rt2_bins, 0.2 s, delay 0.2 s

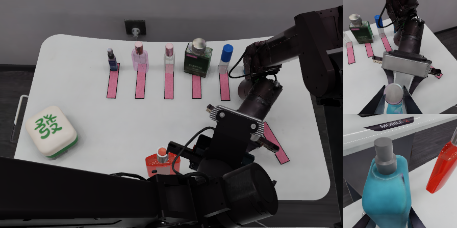R 213 -119 56, -76 55 -36, 58 81 1, 34. L 201 -108 181, 77 -33 -55, -40 -92 -1, 20. Camera -5 -5 691, 45 -1 -89, 0 -100 1

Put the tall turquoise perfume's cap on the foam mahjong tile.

0 128 128 128 128 128 128 190 128 128 128 128 128 128 231
